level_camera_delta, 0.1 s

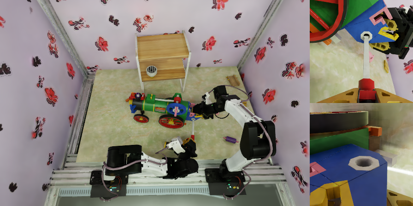R 212 848 446, -68 73 12, 72 69 -12, 29. L 162 835 287, 37 19 91, 60 -79 -8, 14. Camera 961, -2 85 53, 100 2 0

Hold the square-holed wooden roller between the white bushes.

R500500500500500500471 L501500502500500500486
